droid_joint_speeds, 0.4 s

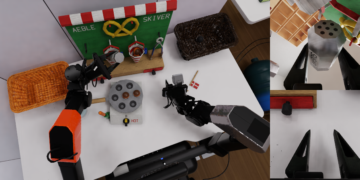R joints 30 100 -30 -33 -32 21, 354 -226 51, 86 -14 -49, -16 -99 0, 34. L joints -20 133 -97 -45 -54 -145, 477 -4 229, 22 -97 8, 73 22 65, 41. Camera 158 28 845, 26 -9 -96, -33 -95 0

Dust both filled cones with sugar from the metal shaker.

[0.00, 0.00, 0.00, 0.00, 0.00, 0.00, 0.65, 0.01, 0.11, -0.15, -0.01, -0.01, -0.04, 1.00]
